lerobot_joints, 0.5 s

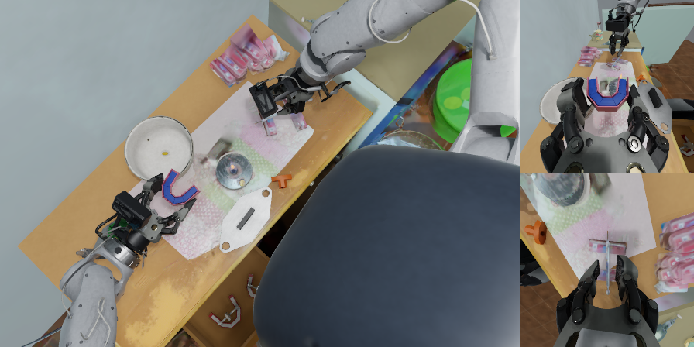R joints 42 -43 -85 -106 -10 -13 0, 372 -282 161, 23 41 -88, 88 -47 1, 28. L joints 20 -53 10 -70 51 -40 42, 416 18 252, -1 -99 -13, -100 1 -1, 70. Camera 198 25 1087, 12 -16 -98, -80 -59 0
{"right_j1.pos": 42.0, "right_j2.pos": -42.7, "right_j3.pos": -85.3, "right_j4.pos": -105.6, "right_j5.pos": -10.2, "right_j6.pos": -13.3, "right_j7.pos": -0.5, "right_grip.pos": 24, "left_j1.pos": 19.7, "left_j2.pos": -52.7, "left_j3.pos": 10.0, "left_j4.pos": -70.1, "left_j5.pos": 50.8, "left_j6.pos": -39.8, "left_j7.pos": 41.6, "left_grip.pos": 58}

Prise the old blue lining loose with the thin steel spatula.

{"right_j1.pos": 37.9, "right_j2.pos": -43.3, "right_j3.pos": -83.8, "right_j4.pos": -103.6, "right_j5.pos": -10.6, "right_j6.pos": -12.2, "right_j7.pos": -1.8, "right_grip.pos": 23, "left_j1.pos": 19.5, "left_j2.pos": -52.7, "left_j3.pos": 10.3, "left_j4.pos": -70.1, "left_j5.pos": 50.7, "left_j6.pos": -39.6, "left_j7.pos": 41.8, "left_grip.pos": 24}
